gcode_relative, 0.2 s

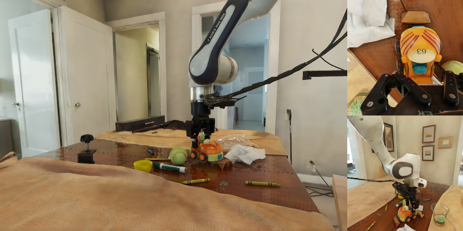R 532 -107 60, -3 2 -100, 21 98 1, 67. Camera 187 530 250, 59 -80 -11, -80 -59 -2

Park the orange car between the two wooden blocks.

G91 G1 X-0.5 Y0.6 Z-5.0 A0.0 B0.1 C-0.1 S27.4
